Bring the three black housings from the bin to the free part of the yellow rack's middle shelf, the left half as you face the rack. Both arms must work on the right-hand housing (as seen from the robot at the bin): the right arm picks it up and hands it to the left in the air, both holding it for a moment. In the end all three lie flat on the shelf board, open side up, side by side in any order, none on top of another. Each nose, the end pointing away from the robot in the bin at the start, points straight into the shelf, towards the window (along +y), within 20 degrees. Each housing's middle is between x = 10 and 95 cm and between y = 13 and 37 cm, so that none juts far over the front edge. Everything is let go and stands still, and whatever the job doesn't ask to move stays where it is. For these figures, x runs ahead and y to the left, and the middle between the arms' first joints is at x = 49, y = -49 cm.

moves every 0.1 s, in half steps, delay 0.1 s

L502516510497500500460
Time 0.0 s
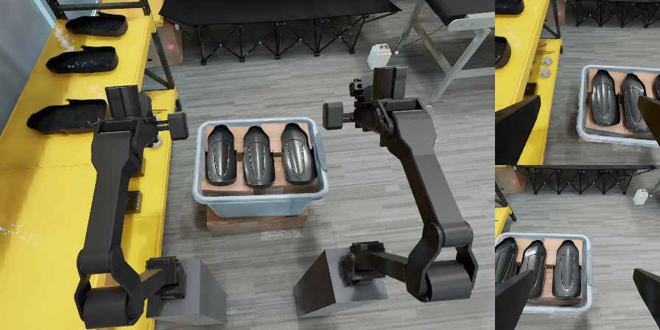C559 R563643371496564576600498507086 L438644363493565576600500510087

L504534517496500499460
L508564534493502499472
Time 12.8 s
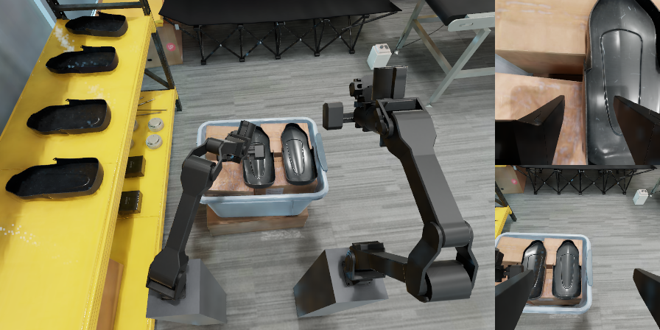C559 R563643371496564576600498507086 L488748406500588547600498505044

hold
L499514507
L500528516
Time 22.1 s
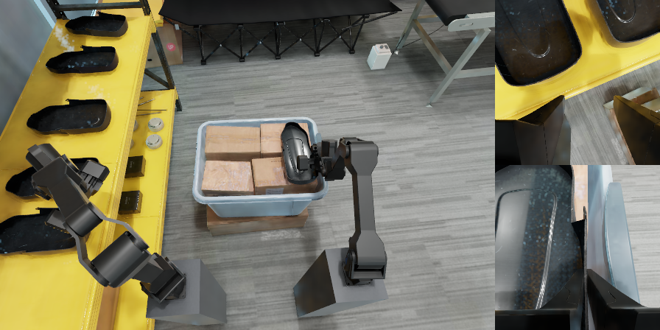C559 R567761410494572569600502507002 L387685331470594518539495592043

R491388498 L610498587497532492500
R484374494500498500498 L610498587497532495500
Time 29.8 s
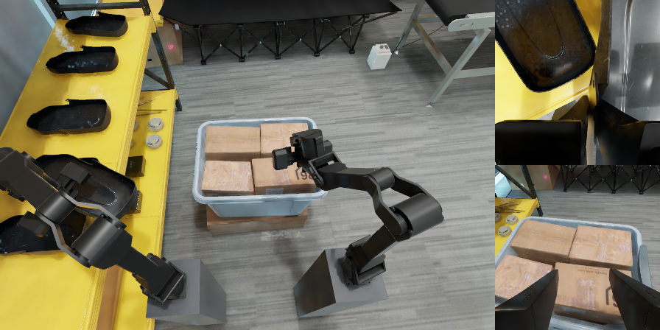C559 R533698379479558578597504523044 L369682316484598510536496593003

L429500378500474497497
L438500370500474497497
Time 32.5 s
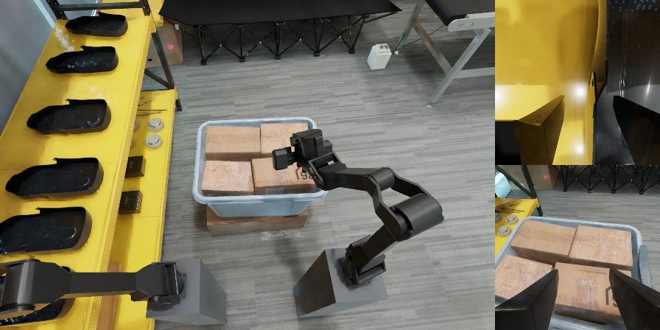C559 R533698379479558578597504523044 L342712251496600506492494600043

hold
L503482500
L506462500
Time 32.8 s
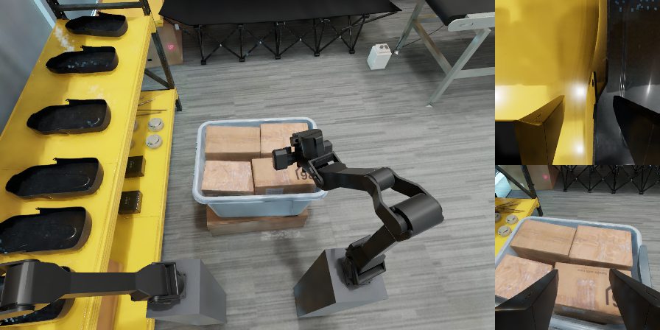C559 R533698379479558578597504523044 L342711251496600506492494600043

L510428501499502501500
L513406503
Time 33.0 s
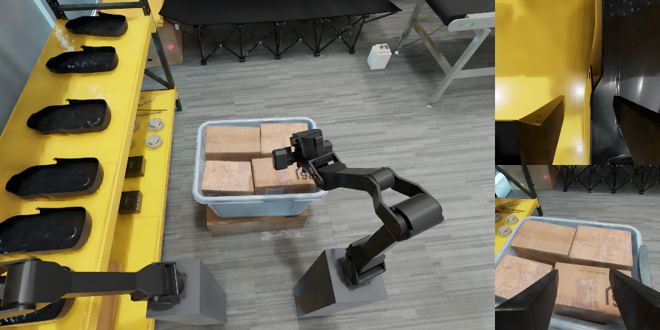C559 R533698379479558578597504523044 L343705251497600506492494600043

L541390515495504517500
L567384524493504532500
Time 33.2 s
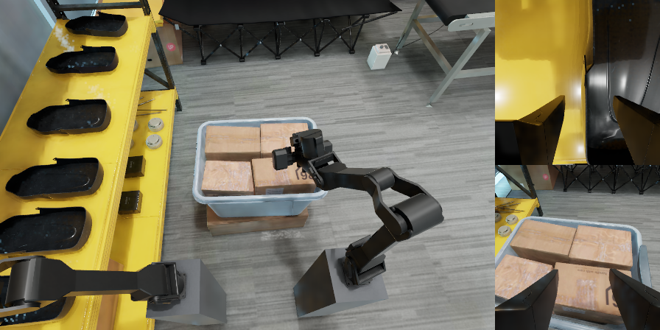C559 R533698379479558578597504523044 L346693252493600505493495600043

L583408533493508542500
L590430537493510547500
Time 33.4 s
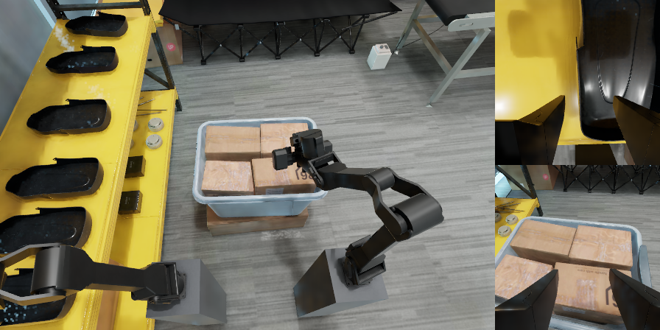C559 R533698379479558578597504523044 L354683255479598502496497600043

L573458530495508536500
L550470523496506526500
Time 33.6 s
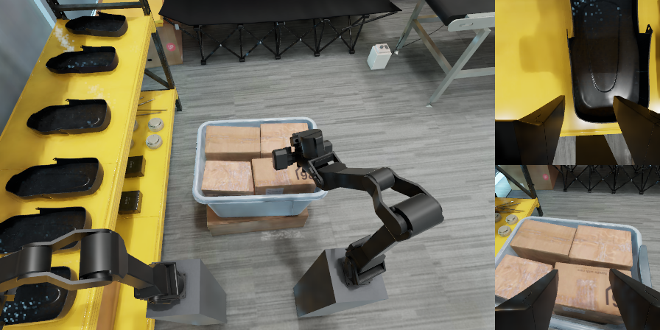C559 R533698379479558578597504523044 L362678259465594501500499600043

L523484510499502513500
L507496504
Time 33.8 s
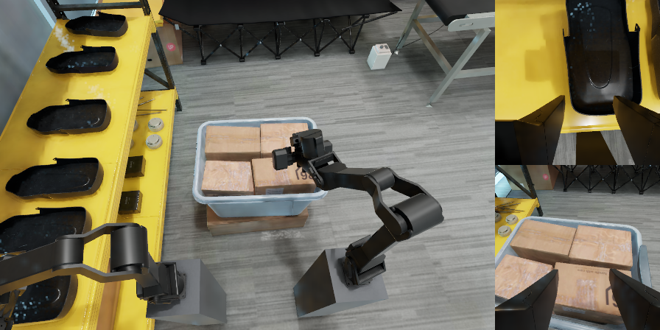C559 R533698379479558578597504523044 L365676260460592501501499600043

hold
hold
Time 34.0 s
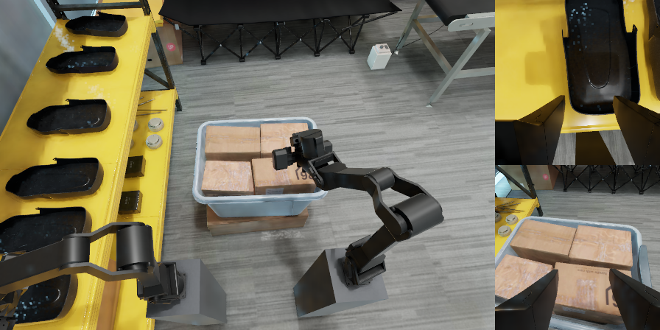C559 R533698379479558578597504523044 L365676260460592501501499600043

hold
hold
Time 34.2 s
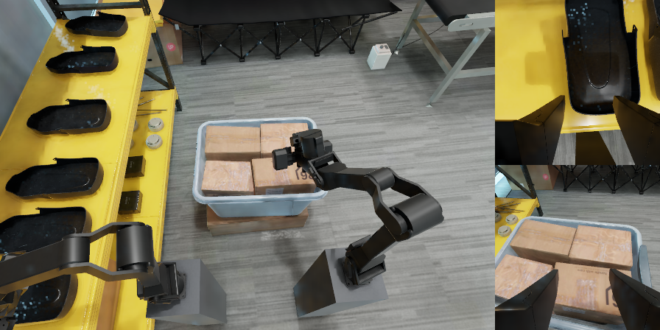C559 R533698379479558578597504523044 L365676260460592501501499600043

hold
hold
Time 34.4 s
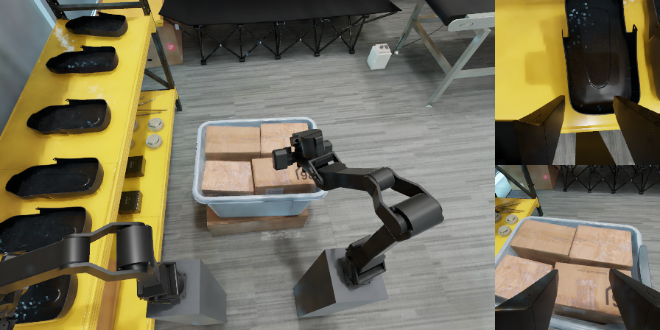C559 R533698379479558578597504523044 L365676260460592501501499600043

hold
hold
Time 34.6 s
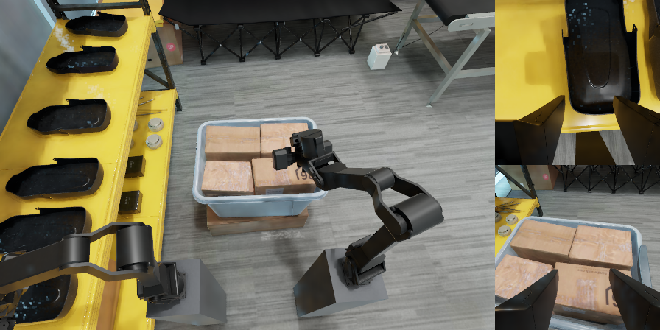C559 R533698379479558578597504523044 L365676260460592501501499600043

hold
hold
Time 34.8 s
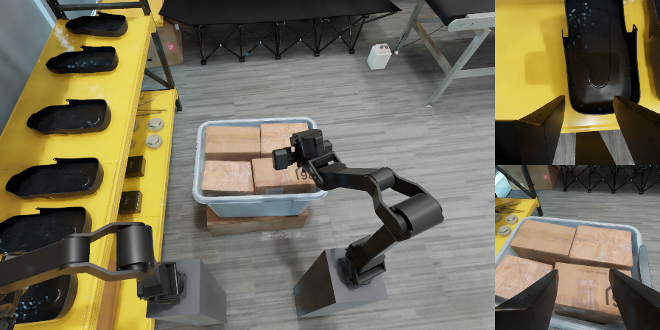C559 R533698379479558578597504523044 L365676260460592501501499600043

hold
hold
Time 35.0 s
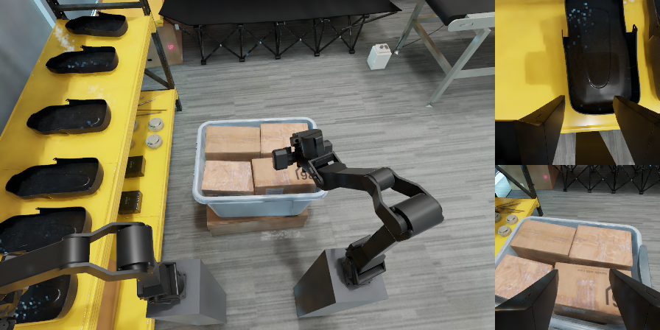C559 R533698379479558578597504523044 L365676260460592501501499600043

hold
hold
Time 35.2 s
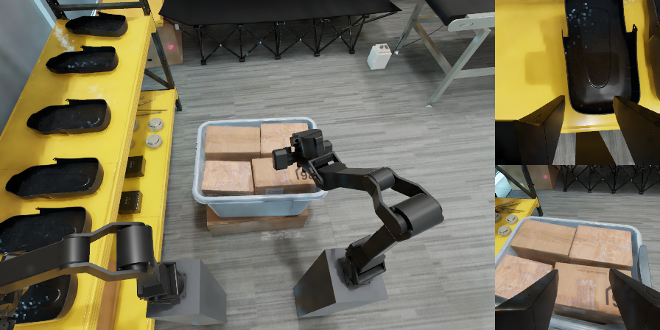C559 R533698379479558578597504523044 L365676260460592501501499600043

done
